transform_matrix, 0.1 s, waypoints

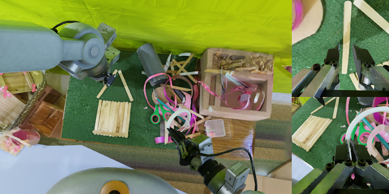R 325 -150 66, 61 62 -49, 53 -78 -34, 5. L 463 68 14, 0 -1 -100, -45 -90 1, 19. Camera 272 -83 757, 20 2 -98, 10 -100 0
right matrix: 0.594 0.526 0.609 0.325 0.050 -0.780 0.624 -0.150 0.803 -0.339 -0.489 0.066; gripper: 0.005
left matrix: 0.895 -0.445 -0.005 0.463 -0.445 -0.895 -0.006 0.068 -0.001 0.008 -1.000 0.014; gripper: 0.019

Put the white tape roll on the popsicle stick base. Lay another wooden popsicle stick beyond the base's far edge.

right matrix: 0.605 0.519 0.604 0.319 0.055 -0.784 0.618 -0.159 0.794 -0.340 -0.503 0.068; gripper: 0.000
left matrix: 0.890 -0.456 -0.002 0.463 -0.456 -0.890 -0.006 0.069 0.001 0.006 -1.000 0.024; gripper: 0.020
